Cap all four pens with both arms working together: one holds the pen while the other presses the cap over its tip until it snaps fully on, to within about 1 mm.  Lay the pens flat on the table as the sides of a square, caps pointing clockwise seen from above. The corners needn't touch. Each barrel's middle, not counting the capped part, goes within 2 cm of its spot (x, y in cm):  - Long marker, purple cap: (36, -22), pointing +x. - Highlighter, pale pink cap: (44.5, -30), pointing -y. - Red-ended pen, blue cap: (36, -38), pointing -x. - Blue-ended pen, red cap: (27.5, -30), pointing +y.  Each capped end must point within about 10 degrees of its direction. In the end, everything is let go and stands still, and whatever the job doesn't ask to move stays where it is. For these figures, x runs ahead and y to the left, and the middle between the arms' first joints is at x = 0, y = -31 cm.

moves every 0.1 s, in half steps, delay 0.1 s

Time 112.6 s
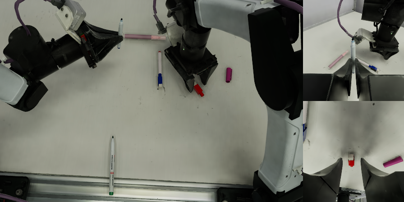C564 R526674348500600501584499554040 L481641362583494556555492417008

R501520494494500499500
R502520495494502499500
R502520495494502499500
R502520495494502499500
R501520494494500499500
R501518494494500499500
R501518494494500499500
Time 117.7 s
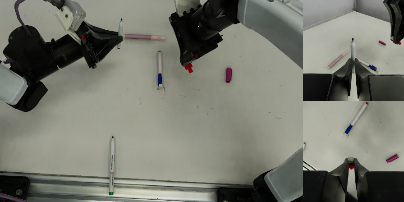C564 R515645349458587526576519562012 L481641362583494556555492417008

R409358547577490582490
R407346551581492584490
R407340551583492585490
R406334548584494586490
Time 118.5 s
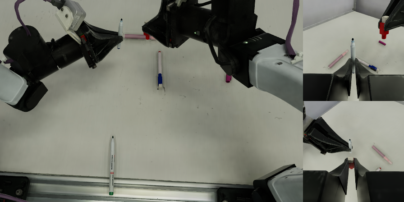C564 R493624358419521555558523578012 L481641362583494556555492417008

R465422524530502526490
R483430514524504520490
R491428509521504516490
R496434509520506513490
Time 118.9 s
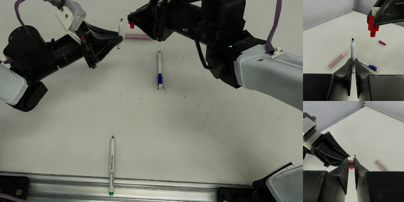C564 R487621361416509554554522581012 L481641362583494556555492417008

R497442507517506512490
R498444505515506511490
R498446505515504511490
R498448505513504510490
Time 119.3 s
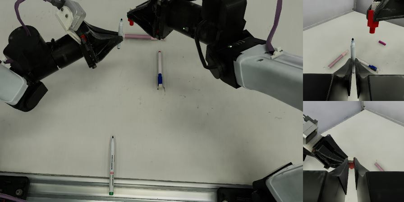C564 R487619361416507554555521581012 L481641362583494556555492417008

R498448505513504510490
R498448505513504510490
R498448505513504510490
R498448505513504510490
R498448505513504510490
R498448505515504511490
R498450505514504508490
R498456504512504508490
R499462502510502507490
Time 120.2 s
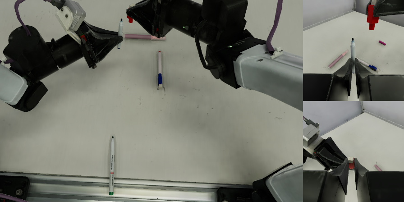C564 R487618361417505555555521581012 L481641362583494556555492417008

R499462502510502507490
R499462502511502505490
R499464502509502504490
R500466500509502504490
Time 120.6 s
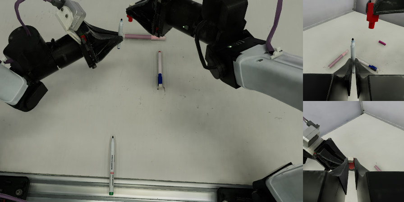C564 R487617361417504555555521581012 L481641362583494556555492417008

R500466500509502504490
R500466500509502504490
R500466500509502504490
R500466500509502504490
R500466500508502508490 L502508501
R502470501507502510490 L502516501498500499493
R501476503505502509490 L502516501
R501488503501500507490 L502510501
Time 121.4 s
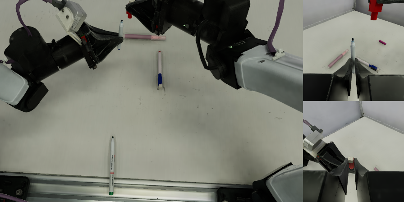C564 R487614361417500556555520581012 L482643362583495556555492417008

R501494503 L507492494501502498493
L512482488503504497493
L516480483503506497493
L517478481504506495493
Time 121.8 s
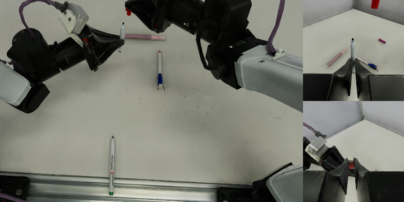C564 R487613361417498556555520581012 L482644361584495555554491416008

L515474485504504495493
R502504501 L513472486506504496493
R502504501 L512468488507504494493
R500504500 L509466489507504494493
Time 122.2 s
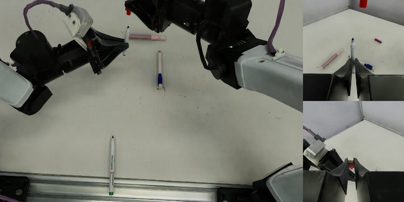C564 R487612361417498556554521581012 L485644359585495552552491415008

R500506500 L509468491507502494493
R500506500 L505468494507502494493
R500506500 L504470495507500494493
R500506500 L501472498507500494493
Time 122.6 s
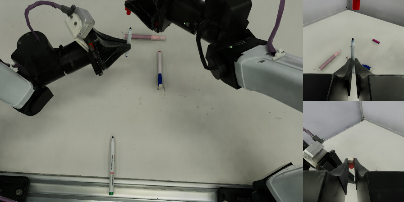C564 R487612361417497556554521581012 L486643358586494551550491414008

R500506500 L500472500507500494493
R502506501 L498472499504500495493
R500506500 L498474499504500495493
R500506500 L498476499
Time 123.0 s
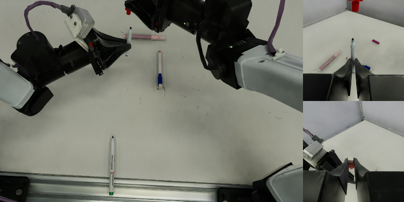C564 R487612361417497556554521581012 L486643358586494551550492414008

R500506500 L498478499
R500506500 L500478500
R500506500 L500478500
R500506500 L498478499
R500506500 L498478499
R500506500 L500478500
R500506500 L500478500
R500506500 L500478500
R500506500 L498478499
R500506500 L498478499
R500506500 L500478500
R500504500 L500482500
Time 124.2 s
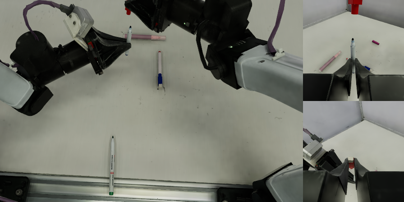C564 R487612361417497556554521581012 L486642358586493551550492414008

R500504500 L500484500
L500484500
L500484500
L500484500
L500484500
L500488500
L500494500
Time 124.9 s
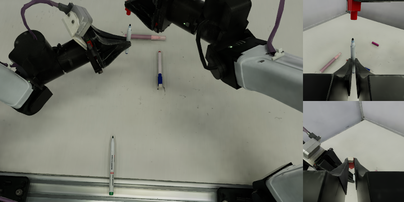C564 R487612362417498556554521581012 L486640357586492550550492414008

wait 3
L500492500503500499493
L498482499
L498474499506500496493
L499468497506500496493
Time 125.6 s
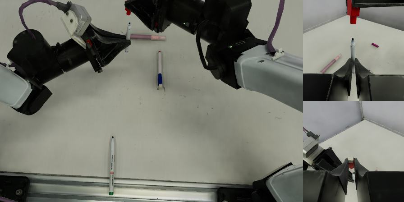C564 R487612362417498556554521581012 L486638357586490550550493414008

L499474497506500496493
L499474497506500496493
L499480497
L501486498
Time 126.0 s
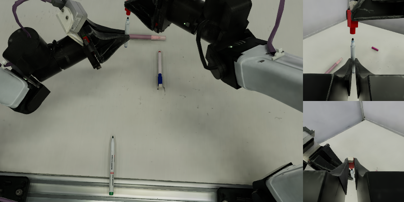C564 R486612361417497555554521582012 L486634357585487551550494414008

R501504503 L501488498
R501504503 L501488498
R502504501 L501488498
R500504500 L501488498
L501490498
R500504500 L501490498
R502504501 L501490498
R502504501 L500490500
R502504501 L500490500
R502504501 L500490500
R502504501 L500490500
R502504501 L500490500
R502504501 L500490500
R502504501 L500492500
R502504501 L500492500
R502504501 L500492500
R502504501 L500492500
R502504501 L500492500
L500492500
L500492500
L500492500
L500492500
L500492500
R496510500496500498490 L497492501
R491518500495500498490 L497492503
R488526501494500495490 L497492503
R488534503492500494490 L497494503503498499493
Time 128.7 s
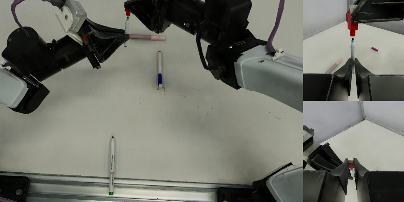C564 R486613361417498555553521582012 L486634357585486550550495414008

R489540504490500493490 L497484501506500496493
R491540505489500495490 L498474499509500495493
R491552505485500493490 L497458497513500490493
R491562505483500490490 L496446494516500489493
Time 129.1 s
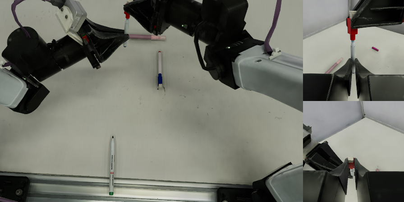C564 R486615361417500555554522581012 L486634358585487551551494414008

R492560503483500490490 L496440494518502488493
R494556504483500490490 L496438494518502488493
R498560504481500489490 L499434493523502488493
R498566504479500488490 L500428491524504486493
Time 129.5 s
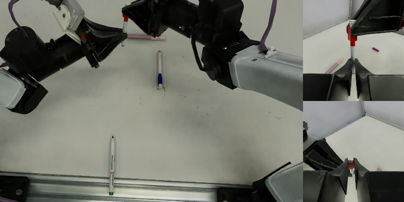C564 R485617361416501555553523581012 L485633358584487552552493415008

R498572504477500488490 L497424492526502485493
R497578503476500485490 L498416490527504484493
R497582501474500484490 L499410488530504481493
R497584501474500484490 L499406488532504482493
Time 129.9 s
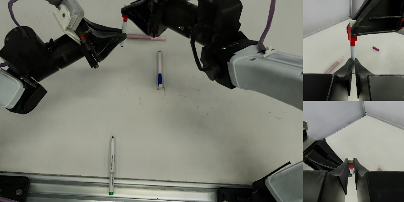C564 R484618362416501555553524581012 L484634358584488553553493415008

R499582502475500482490 L500404489533504480493
R500580500477500483490 L500404489533504480493
R500580500477500483490 L501402487533504480493
R500580500477500483490 L501402487535504481493
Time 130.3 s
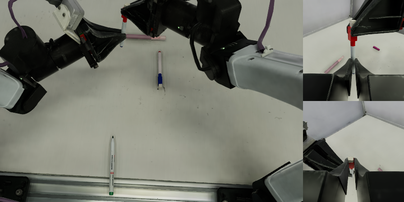C564 R484618362416501555553525581012 L484634358584489554553492416008

R501580498477500483490 L501402487535506481493
R501580498477500483490 L501402487535506481493
R501580498475500482490 L503402488535506481493
R501580498475500482490 L503404488533506480493
R502558496482500486490 L504426491527506484493
R502534496490500489490 L507450494521506487493
R504512495496500494490 L510472498514506493493
R505490494503500497490 L511494500510506498493
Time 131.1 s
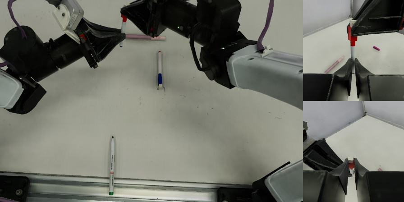C564 R484618362416500554553524581012 L484634358584489554553492416008

R503492493 L511494500508506497531
R502496495 L511496500508504497531
R502500496 L510500502505504498527
R500486496 L509520504498504505500
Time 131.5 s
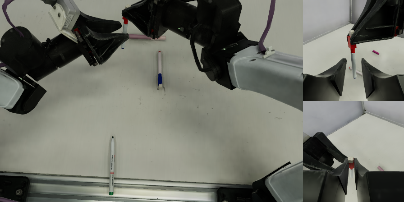C564 R485619362417503555554525581012 L484630357584483552552495415035

R499474497510498502490 L509536504492504508500
R497472497510498502490 L510542507489502510500
R496470498512498503490 L510542507489502510500
R496468498512496503490 L509546509486502511500
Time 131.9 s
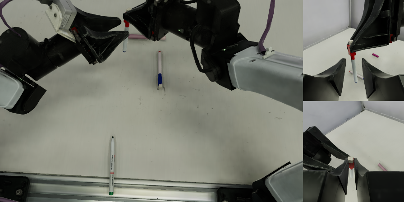C564 R485621361417506556555526579012 L484627357583478551551498414037

R495466496512496503490 L509546509486502511500
R495466496512496503490 L509546509486502511500
R495466496514496504490 L509546509486502511500
R495464498514496504490 L509546509486502511500
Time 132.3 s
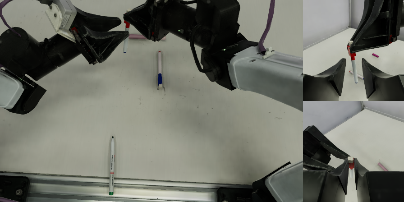C564 R485622361417506556555527579012 L484627357583478550551498414037

R495464498514496504490 L508546508486502511500
R495462498514496504490 L506546505487500510500
R495462498514496504490 L503534503490500509500
R495462498514496504490 L501520503493500506500
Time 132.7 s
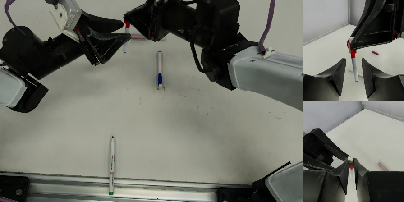C564 R485622361417507556555527579012 L485630358584482550551496414037

R495462498514496504490 L500516500496500505500
R495462498514496504490 L500514500
R495462498514496504490 L500512500
R495462498513496506490 L500512500
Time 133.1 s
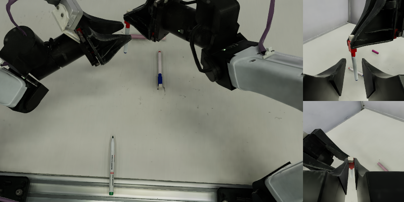C564 R485622361417507556556526579012 L485631358585483551551495414037

R495462498513496506490 L500512500
R495462498513496506490 L500512500
R495462498513496506490 L500512500
R495462498513496506490 L500512500
R495462498513496506490 L500510500
R495462498513496506490 L500508500
R496464498511498505490
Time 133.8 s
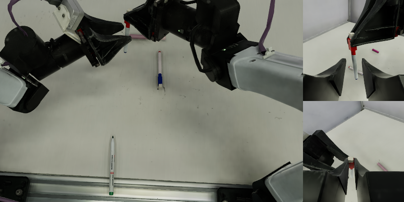C564 R485621361417506556555526579012 L485632358585484551551495414037

R496470498509498504490
R496478500507498503490
R496482500505498502490
R497484501
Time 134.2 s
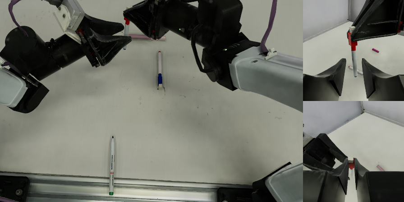C564 R485619361417504556555524580012 L485632358585485551551495414037

R497486501
R497486501
R496486500 L474498484
R496486500 L448496470
R496486500 L424500475475498513500
R497486501 L412492491455498524500
R497486501 L419490514433494533500
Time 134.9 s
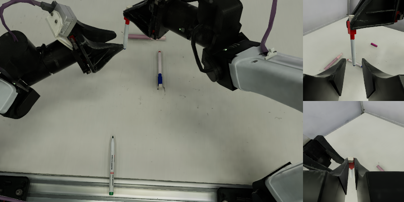C564 R485619361417503556555524580012 L479633355585491551551493414037

R497486501 L434518521413492542500
R489502495504498486490 L444560523395486549500
R483518490503500469490 L439592519381480556500
R473544486501500444490 L428590514379468560500
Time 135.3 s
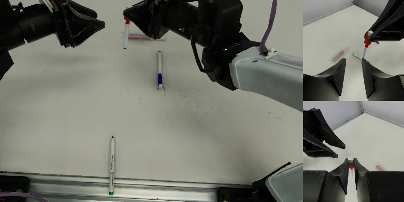C564 R485619361417505556555522580012 L471626361583514555556480420037

R468566479497500422490 L421578515383460562500
R471590476493500407490 L413572514388450564500
R480614476489500397490 L405572506394444567500
R491638476485500391490 L402570498403438566500
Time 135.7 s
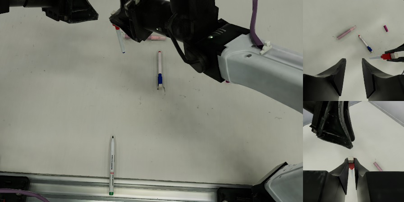C564 R478620358419521554556505583012 L467629368570551550570465438037

R498658475481498386490 L401562491411434568500
R505660469479494385490 L406548489424436563500
R508644466479490385490 L411534489436438559500
R509630465479486390490 L423524481452448549500
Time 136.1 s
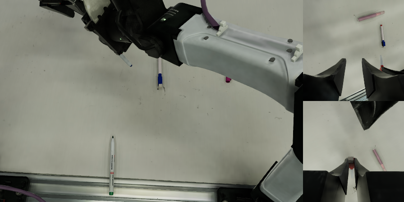C564 R469636355438561549548481585012 L457637374535587535593472477037

R513622462477482389490 L433516479464458541500
R519622458474480390490 L448508475476470529500
R525622454470478390490 L461502478485480519500
R533616451469478398490 L472500483491486511500
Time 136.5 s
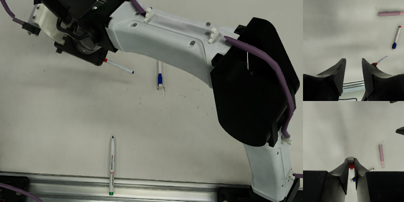C564 R462651352466586539528470591012 L451639374515596525599486495037

R540606450468478405490 L479498488494488508500
R553586456473486427490 L483496495497490507500
R557566464481492445490 L484496497498490505500
R562550469485496460490 L486496498498492505500
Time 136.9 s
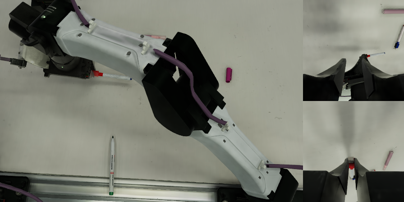C564 R458664349491595528509472596012 L450639372512597523599488498037

R547538479491498472490 L486498498498492505500
R537542486493500477490 L486498498498492505500
R537548486494500480490 L486498498498492505500
R535550485492500479490 L486498498498492505500
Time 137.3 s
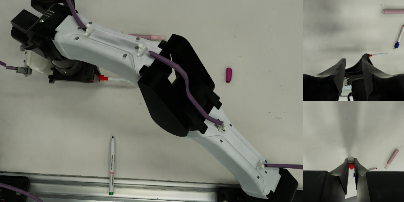C564 R462667347499597525505475597012 L450639372512597523599488498037

R535548485494500480490 L486498498498492505500
R526534490494502484490 L486498498498492505500
R526532490494502484490 L486498498498492505500
R527530488494502484490 L487498499498494504500
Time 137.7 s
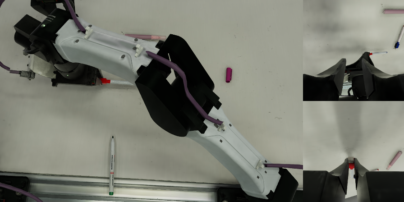C564 R463670347500597525505475597012 L449639372511597522599489499037

R527530488494502484490 L489500500
R527530488494502484490 L492502499
R527530488494502484490 L493500501
R528530486494502484490 L493500501
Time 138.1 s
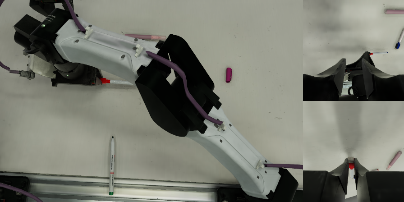C564 R462670347500597525505475597012 L449639372510597522599490500037

R528528486494500484490 L493500501
R525522487496500485490 L493500501
R519514491496500489490 L495500502
R517510492496500489490 L495500502
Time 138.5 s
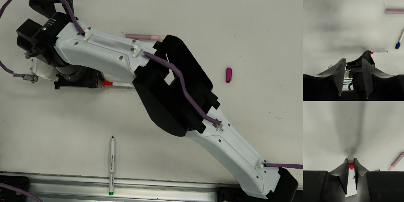C564 R464672347503597524504476597012 L448639372510597522599490500037

R517510490496500489490
R517510490496502489490
R515506491497502492490
R514506493497500492490
